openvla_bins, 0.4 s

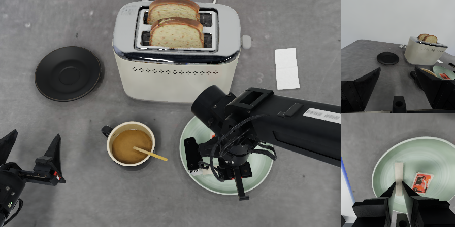R 120 110 708, 3 46 89, -12 -88 46, 15. L -245 45 619, 24 -75 62, 96 8 -27, 88. Camera 703, -1 -45 -89

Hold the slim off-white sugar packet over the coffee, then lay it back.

103 97 99 132 116 142 0 128 128 128 128 128 128 255
